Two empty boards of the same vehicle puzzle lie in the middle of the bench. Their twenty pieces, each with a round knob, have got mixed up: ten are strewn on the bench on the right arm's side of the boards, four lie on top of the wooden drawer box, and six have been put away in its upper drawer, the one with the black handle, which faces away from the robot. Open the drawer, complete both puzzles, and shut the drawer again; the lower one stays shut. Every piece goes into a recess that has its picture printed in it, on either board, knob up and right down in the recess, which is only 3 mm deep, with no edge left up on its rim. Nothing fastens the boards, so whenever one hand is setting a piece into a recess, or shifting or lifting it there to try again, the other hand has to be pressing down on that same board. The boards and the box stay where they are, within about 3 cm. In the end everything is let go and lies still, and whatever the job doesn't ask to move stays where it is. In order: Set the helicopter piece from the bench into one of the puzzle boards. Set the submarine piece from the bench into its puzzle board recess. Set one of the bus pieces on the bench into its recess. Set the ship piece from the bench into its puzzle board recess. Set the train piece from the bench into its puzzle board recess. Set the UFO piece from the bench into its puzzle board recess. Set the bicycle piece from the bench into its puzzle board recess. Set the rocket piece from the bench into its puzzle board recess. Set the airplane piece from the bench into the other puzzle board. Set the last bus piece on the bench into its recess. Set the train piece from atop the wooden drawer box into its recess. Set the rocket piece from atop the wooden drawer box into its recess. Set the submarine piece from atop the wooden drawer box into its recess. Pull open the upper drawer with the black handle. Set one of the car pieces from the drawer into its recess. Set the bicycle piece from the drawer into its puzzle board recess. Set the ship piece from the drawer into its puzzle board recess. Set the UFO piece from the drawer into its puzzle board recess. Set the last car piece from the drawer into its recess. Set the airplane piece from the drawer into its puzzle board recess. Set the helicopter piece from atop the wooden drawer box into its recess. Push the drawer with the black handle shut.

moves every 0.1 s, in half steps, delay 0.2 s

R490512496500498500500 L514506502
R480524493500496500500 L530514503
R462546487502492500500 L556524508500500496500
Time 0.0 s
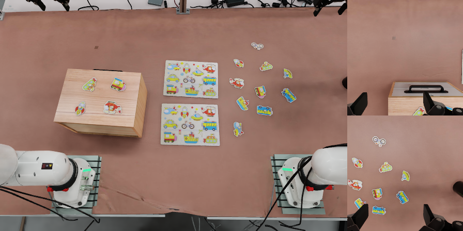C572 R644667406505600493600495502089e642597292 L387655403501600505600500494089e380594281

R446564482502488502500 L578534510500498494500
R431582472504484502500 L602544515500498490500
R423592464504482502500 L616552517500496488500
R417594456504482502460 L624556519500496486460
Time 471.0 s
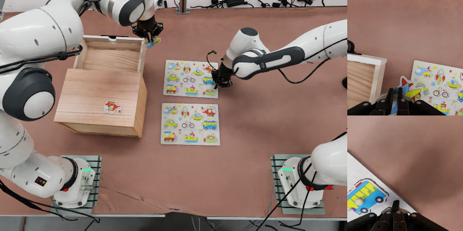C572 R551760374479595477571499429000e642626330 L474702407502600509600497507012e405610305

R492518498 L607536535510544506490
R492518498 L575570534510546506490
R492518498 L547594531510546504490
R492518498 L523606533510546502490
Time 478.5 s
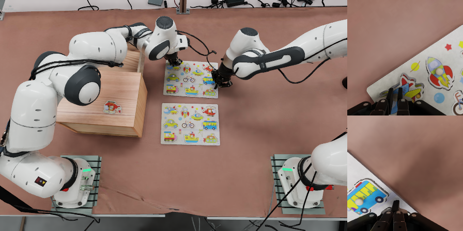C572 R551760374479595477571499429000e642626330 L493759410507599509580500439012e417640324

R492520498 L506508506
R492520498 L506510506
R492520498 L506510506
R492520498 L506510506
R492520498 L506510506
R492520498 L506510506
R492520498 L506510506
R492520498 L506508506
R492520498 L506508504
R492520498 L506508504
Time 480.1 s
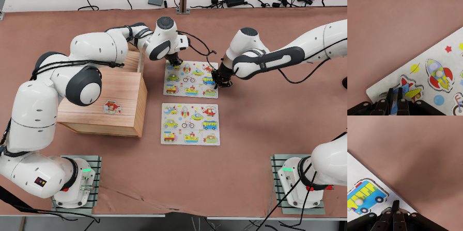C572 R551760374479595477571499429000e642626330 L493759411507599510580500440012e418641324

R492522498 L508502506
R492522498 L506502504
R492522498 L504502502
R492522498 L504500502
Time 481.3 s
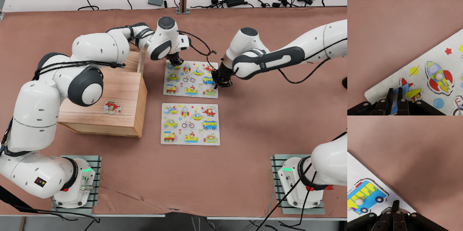C572 R551760374479595477571499429000e642626330 L494759412507599510580500440012e418642325

R492522498
R492522498
R492522498
R492522498
R492522498
R492522498
R492522498
R492522498
R492522498 L500500500500502500518
R492522498 L500500500500502500518
R492520498 L500500500500502500518
R492520498 L500500500500502500507
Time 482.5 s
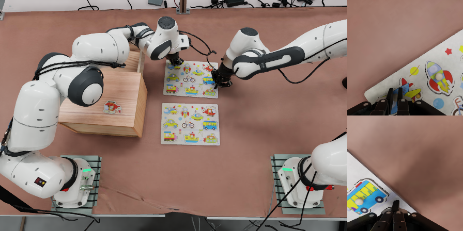C572 R551760374479595477571499429000e642626330 L494759412507599510580500440023e418642325

R492520498
R492520498
R492520498
R492520498
R492520498
R492520498
R492520498
R492520498
R492520498
R492520498
R492520498
R492518498
R492518498
R492518498
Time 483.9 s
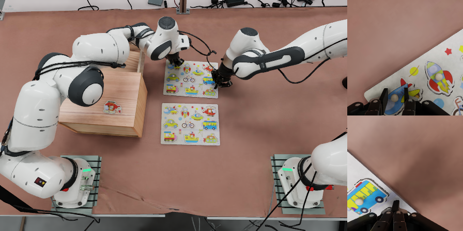C572 R551760374479595477571499429000e641626330 L494760412507599510580501440030e418642325

R492518498
R492502498500500504500 L498482498500498500500
R492486498 L498466498
R488456492510492504500 L498434498500488500500
R482428483518486503500 L498404498498480500500
R471414455528478499500 L496370494498470500500
R468414423534472495500 L498348488496464500500
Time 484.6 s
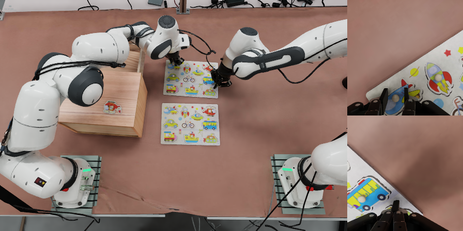C572 R548757374477595479572502430000e641624328 L494756413506599510581501441030e418640324

R463438393538470491500 L499340482494460500500
R459462377540470489500 L501340478494458500500
R456482375540472487500 L503344478494456500500
R453490377540472487500 L505350480496456498500
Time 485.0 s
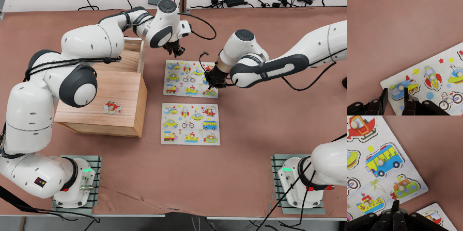C572 R540747366480597490580511441000e637616321 L494738414504599510588502452030e417634321

R453492385540472485500e411446397 L503354478496456498500
R451490393540472485500e417454400 L497356474496456498500
R449486397540472485500 L479370451496456498500
R447484398538472485500 L462384431496456498500
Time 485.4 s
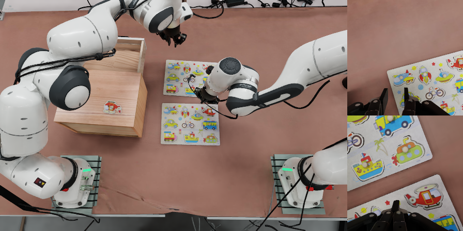C572 R528746344487599508590515459000e623608308 L493714413501600509596502472030e415626316

R449486399536472483500 L441418402496458498500
R451488401537472481500 L421448378494456498500
R447488404537474479500 L404472361494456500500
R441488406537474479500 L398484355496456498500
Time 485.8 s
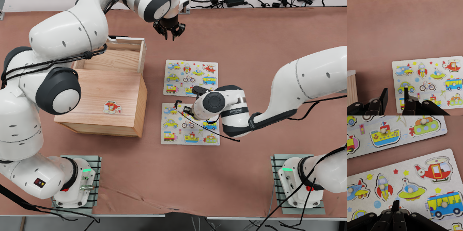C572 R518745326491596525596515477000e612606298 L489700405500600508599501489030e411617309

R440496416533476479500 L394488355498456496500
R442508420527478479500 L392490355498456494500
R450528437521482481500 L392488355498454494500
R457544451517486482500 L392488357498454494500
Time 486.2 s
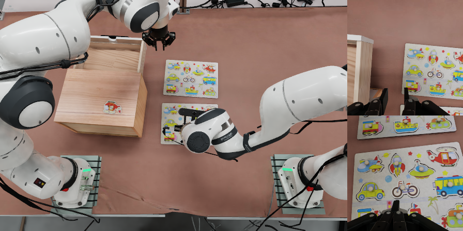C572 R510742312495591541599509491000e604606292 L478699391497600506600503505030e404605298

R471554471510490486500 L394488359500454494500
R482560485506494488500 L396488361500454492500
R492554498502496492500 L398490363502454492500
R500544504500498494500 L398490365502454490500
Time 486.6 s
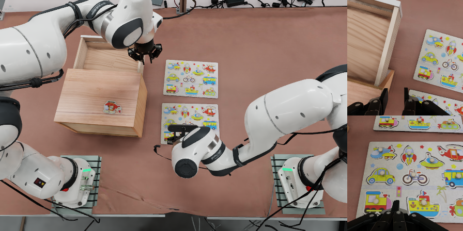C572 R503746303498587550600503500000e595611290 L463698371495600503597504525030e394596280

R502532504 L400490367502454490500
R504524502 L400490367502454490500
R504516500 L400490367502452490500
R504512498 L400490367502452490500
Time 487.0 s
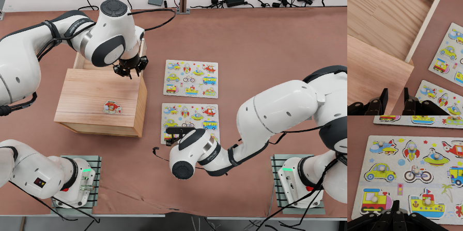C572 R502751304499587550600501500000e592615292 L451697354495600501591505542030e384592263

R504512498 L405494375502456490500
R504512498 L411496381502458490500
R504512498 L425504398502464490500
R504512498 L436512412502468490500
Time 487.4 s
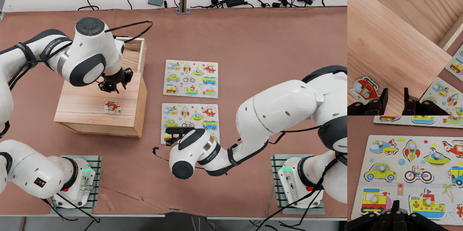C572 R502751304499587550600501500000e592615292 L438696338495600500582504558030e374593246

R506512498 L454522433502472490500
R504512498 L465530449502474490500
R504508500 L479530465502480492500
R502506500 L489528480502482492500
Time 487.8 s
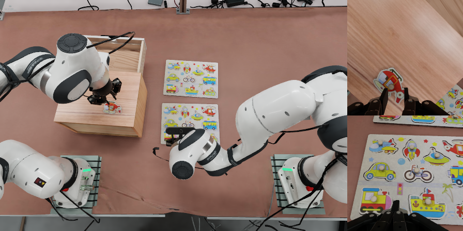C572 R503751304499587550600501500000e592615292 L431698329496600500576503565030e368596235

L496522488502486490500
L500516490502488490500
L500510492502488490500
L500506492502488492500
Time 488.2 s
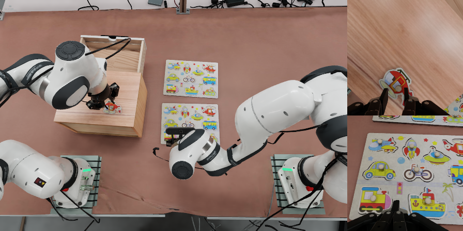C572 R503752303499587549600501500000e591616292 L429702327496600499574503567030e367597233

L500504492502488492500
L500504492502488492500
L500504492502488492500
L500504492502488492500
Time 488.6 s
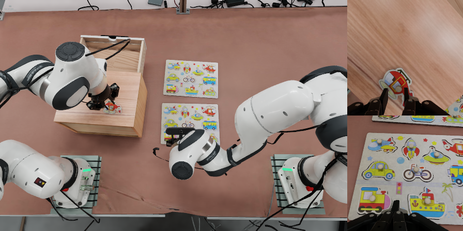C572 R503752304500587550600500500000e591616292 L429702327496600499574503567030e367597233

L500504492502488492500
L500502494504492492500
L498500494504494494500
L496496494
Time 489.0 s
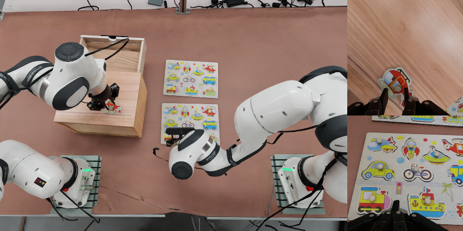C572 R503752304500587550600500500000e591616292 L430703326499600499571502570030e367597233

L498494496
L498496498
L500496498
hold
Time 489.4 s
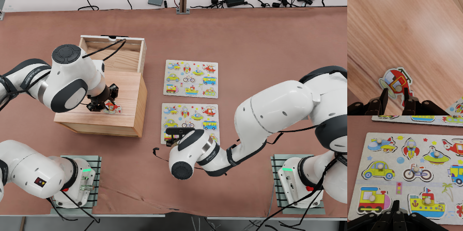C572 R503752304500587550600500500000e591616292 L429703326500600500571500571030e366598231

hold
hold
hold
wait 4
R500506502
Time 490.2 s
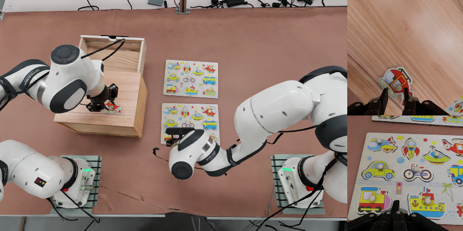C572 R503752304500587550600500500000e591616292 L429702326500600500570500571030e366598230

R500516502
R500526502
R500534500
R500536498
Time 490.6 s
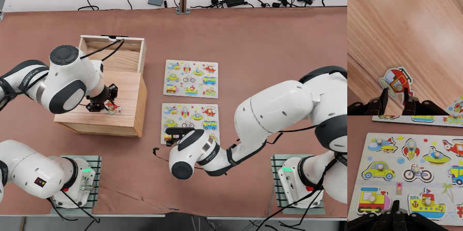C572 R503753304500587550600500501000e590617293 L429702326500600501570499571030e365599230

R496536498
R494536498
R494532498
R494530496
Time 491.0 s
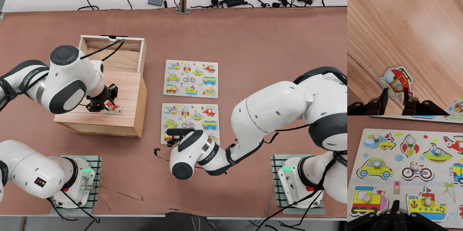C572 R504757304500586551600499501000e589618293 L429702326500600501570499571030e365599230

R494526496
R494524496
R496524496
R498526494
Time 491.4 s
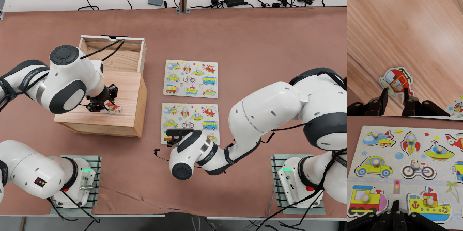C572 R503759305500586551600499501000e587620294 L429702326500600501570499571030e365599230

R498526494
R498528494
R498528494
R498528494
R500528494
R500528494
R500528494494502500500
R500530494494502500500
R500530494494502500500
R500530494494502500500
R500532494494502500500
R500532494
R500532494
R500532494
R500532494 L504510504
R500532494 L506516508
R500532492 L506518508
R500532492 L504524504
R500532492 L502526502
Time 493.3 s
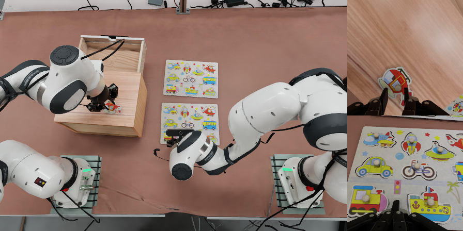C572 R503759305500586552600500501000e587620294 L430703326501600501570499571030e366598231

R500532492 L500520500
R500532492 L500520500
R500532492 L498518500
R500532492 L498518500
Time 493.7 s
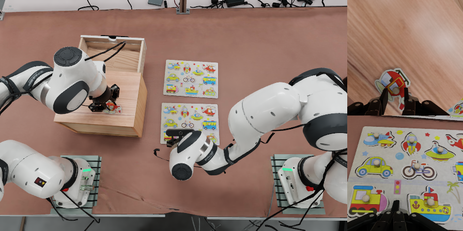C572 R503759305500586552600500501000e587620294 L430706327501600501570499571030e367597232

R500532492 L498516500
R500532492 L500514500
R500532492 L500514500
R500532492 L500512500
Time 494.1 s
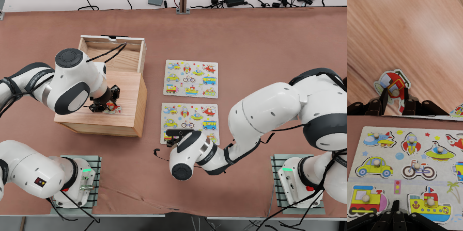C572 R503759305500586552600500501000e587620294 L430707327501600501570499571030e367597233

R500534492 L500512498
R500534492 L500510498
R500534492 L500508500
R500534492 L498506500
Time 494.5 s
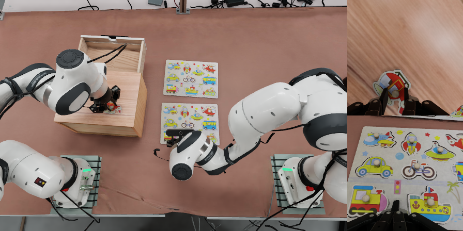C572 R503759305500586552600500501000e587620294 L430708327501600501570499571030e367597234

R500534492494502500500 L498506500
R502534492494502500500 L498506500
R502534492494502500500 L498506500
R502534492494502500500 L498506500
R502534492494502500500 L500506500
R502534492494502500500 L500504500
R502534492494502500500
R502534492494502500500 L500502500500500502471
R502534492494502500500 L500502500500500502471
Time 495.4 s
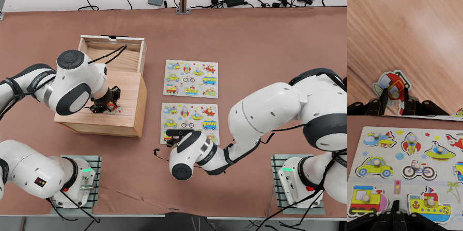C572 R503759305500586552600500501000e587620294 L430709327500600500570499571030e368597234

R502534492494502500500 L500502500500500502472
R502534492494502500500 L498502500500500502489
R502534492494502500500 L498502500500500502489
R502534492494502500500 L498502500500500502489
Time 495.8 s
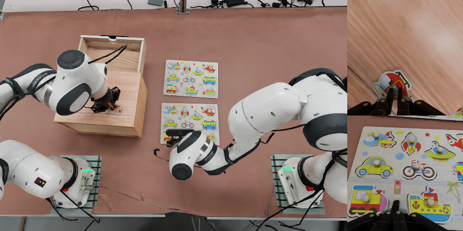C572 R503759305500586552600500501000e587620294 L430708327500600501570499571012e368597234

R502532492494502500500
R502532492494502500500
R502532492494502500500
R502532492494502500500
R502532492494502500500
R502532492494502500500
R502532492494502500500
R502532492494502500500
R502532492494502500500
R502532492494502500500
R502532492494502500500
R502532492494502500500
R502532492494502500500 L498486500
R502532492494502500500 L498470500
R502534492494502500500 L508444500498518500490
R502534492494502500500 L518418503500536500490
R502534492494502500500 L552412507500560500490
R502534492494502500500 L582416508500576500490
R502534492494502500500 L606442511500586502490
R502534492494502500500 L620470515498590504490
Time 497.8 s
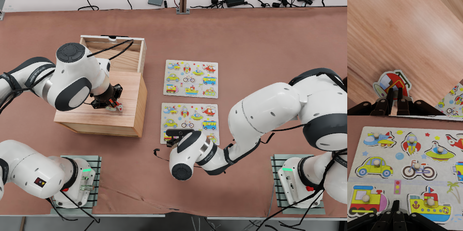C572 R503759305500586552600500501000e587620294 L437699328502600502583498556012e368596236

R502534492494502500500 L625494522498590506490
R502534492494502500500 L629506528498590508490
R502532492494502500500 L633510534498590506490
R502532492494502500500 L635508534500590506490
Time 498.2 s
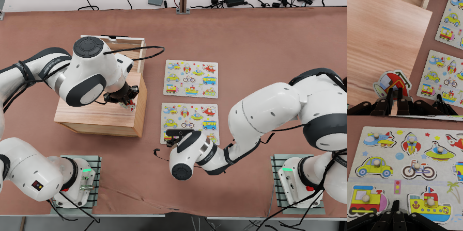C572 R503759305500586552600500501000e587620294 L454696328503600501599497516012e372594245

R502532492494502500500 L635506536500592504490
R502532492494502500500 L635504536502592504490
R502532492494502500500 L633512534502590502490
R502532492494502500500 L631520534502590502490
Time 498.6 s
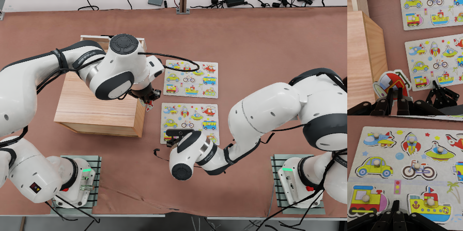C572 R503759305500586552600500501000e587620294 L473699330502600499596498472012e384592260

R502532492494502500500 L625534534504590502490
R502532492494502500500 L621546533504590502490
R502532492494502500500 L615560533504590502490
R502532492494502500500 L609570533504590502490
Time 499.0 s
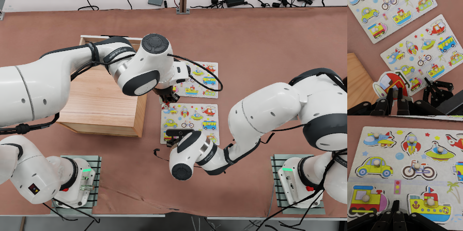C572 R503759305500586552600500501000e587620294 L490703332502600499579497439012e395594271

R502532492494502500500 L605576533504590502490
R502532492494502500500 L605578533504590502490
R502532492494502500500 L605578531504592502490
R502532492494502500500 L607576531504592502490
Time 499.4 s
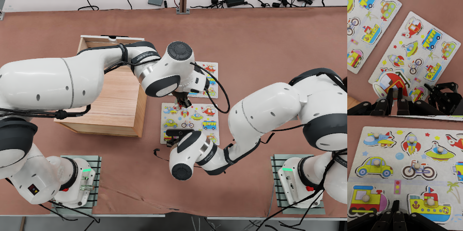C572 R503759305500586552600500501000e587620294 L506717335502600497541497409012e409601283

R502532492494502500500 L607576531506590502490
R502534492494502500500 L609578533506590500490
R502534492494502500500 L609580533506590500490
R502534492494502500500 L607582533504590500490
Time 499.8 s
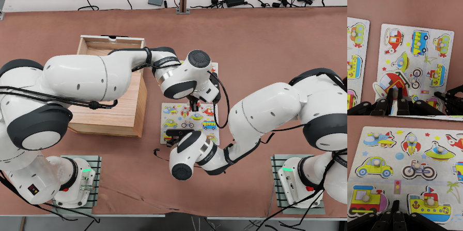C572 R503759305500586552600500501000e587620294 L518729336501600497504497400012e419611292

R502534492494502500500 L597578531504584500490
R502534492494502500500 L585576528504578502490
R502532492494502500500 L563566526506568502490
R502532492494502500500 L547558523506560504490
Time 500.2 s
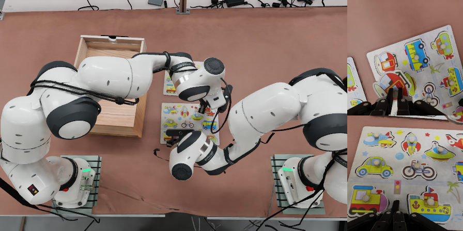C572 R503759305500586552600500501000e587620294 L534744338502600496459497409012e431625301

R502532492494502500500 L529544521506548504490
R502532492494502500500 L519532519506540504490
R502532492494502500500 L512518516508528504490
R502532492494502500500 L508510514508520504490
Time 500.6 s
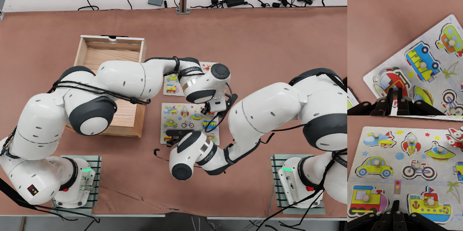C572 R503759305500586552600500501000e587620294 L539754340502600495439497421012e436635305

R502532492494502500500 L506502512508514504490
R502532492494502500500 L506498512508512504490
R502532492494502500500 L506496512508510504490
R502532492494502500500 L506494514508510504490
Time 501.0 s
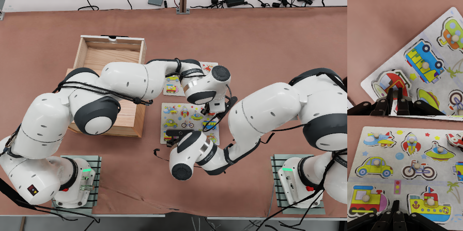C572 R503759305500586552600500501000e587620294 L539757340501600495436497423012e437638306

R502532492494502500500 L504492514508510504490
R502532492494502500500 L504492514508510504490
R502532492494502500500 L502492514508510504490
R502532492494502500500 L502492514508510504490
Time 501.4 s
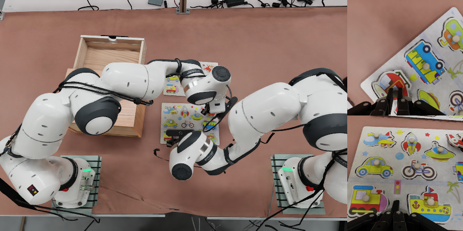C572 R503759305500586552600500501000e587620294 L540757340501600496436497423012e437639305

R502532492494502500500 L502492514508510504490
R502532492494502500500 L502492514508510504490
R502532492494502500500 L502492514508510504490
R502532492494502500500 L502492510506508504490
R502534492494502500500 L500496508504506502490
R502534492494502500500 L500498506
R502534492494502500500 L498502506
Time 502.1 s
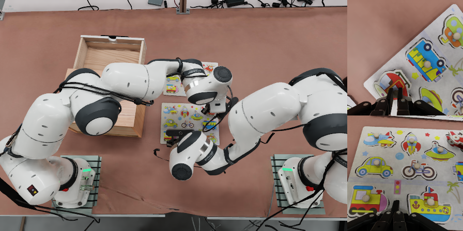C572 R503759305500586552600500501000e587620294 L540756341500600498433499426012e437639305

R502534492494502500500 L496502506
R502534492494502500500 L496502506
R502532492494502500500 L498500506
R502532492494502500500 L498500506
R502532492494502500500 L498500506
R502532492494502500500 L498500506
R502532492494502500500 L498500506
R502532492494502500500 L498500504
R502532492494502500500
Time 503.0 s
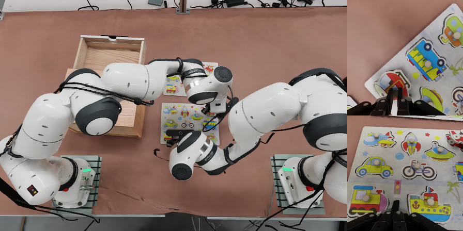C572 R503759305500586552600500501000e587620294 L540756341500600498433499426012e437639305

R502532492494502500500
R502532492494502500500
R502532492494502500500 L498504500
R502532492494502500500 L498508502504500500490
R502532492494502500500 L498512502
R502532492494502500500 L500514500
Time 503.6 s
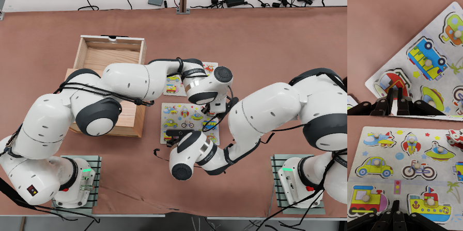C572 R503759305500586552600500501000e587620294 L540756342500600499432499426012e438639305

R502532492494502500500 L502512498
R502532492494502500500 L502510498
R502532492494502500500 L504506500
R502532492494502500500 L504506500
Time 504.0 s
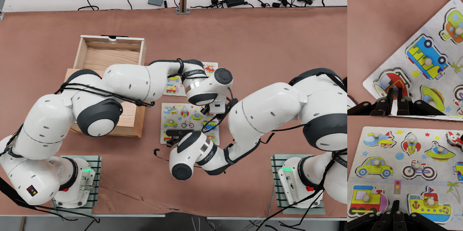C572 R503759305500586552600500501000e587620294 L539758341499600500432499427012e438639305

R502532492494502500500 L504504500
R502532492494502500500 L504504500
R502532492494502500500 L504504500
R502532492494502500500 L504506500
R502532492494502500500 L502506500
R502532492494502500500 L500506498
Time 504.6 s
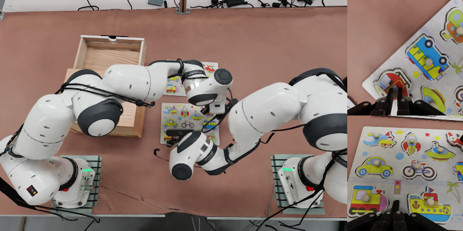C572 R503759305500586552600500501000e587620294 L540758342499600500432500427012e438640305

R502534492494502500500
R502534492494502500500
R502534492494502500500 L498502498
R502534492494502500500 L498502498
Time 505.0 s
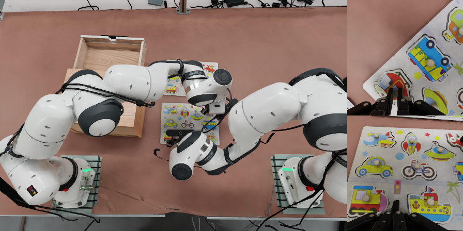C572 R503759305500586552600500501000e587620294 L540759342500600500432500427012e438640305

R502532492494502500500 L498504498
R502532492494502500500 L496506498
R502532492494502500500 L496506500
R502532492494502500500 L496506500
